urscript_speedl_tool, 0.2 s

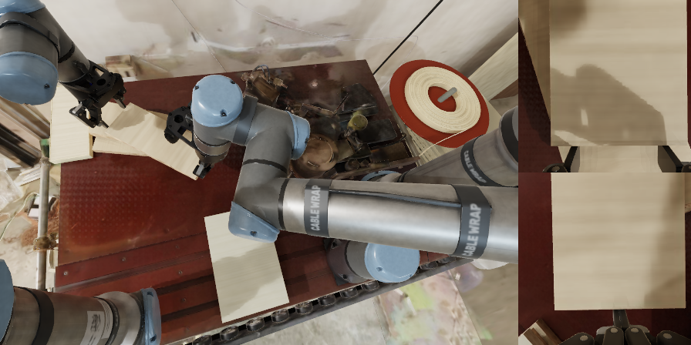R -61 606 240, -11 99 6, 45 0 90, 0. L -332 615 373, 11 99 -5, -44 0 -90, 72. Camera 748, 11 93 34, 99 -12 0

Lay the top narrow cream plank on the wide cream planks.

speedl(in_tool([-0.044, -0.033, -0.006, 0.00, -0.04, 0.10]), a=5) # right
rq_move(254) # right
speedl(in_tool([0.045, 0.004, 0.003, -0.01, 0.00, 0.08]), a=5) # left
rq_move(47) # left
